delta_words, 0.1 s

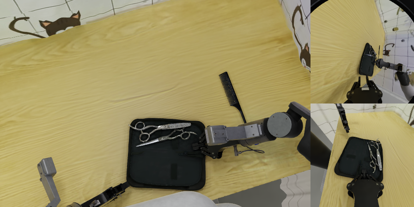R 114 1063 171, -74 66 -9, -12 0 99, 0. L -86 1025 54, 67 61 43, 51 -79 33, 22. Camera 1078, 0 96 27, 100 0 0

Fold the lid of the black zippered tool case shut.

R right 2 down 4 tipright 1 L right 6 down 10 away 5 tipnear 3 ccw 3 tipleft 4 open 16
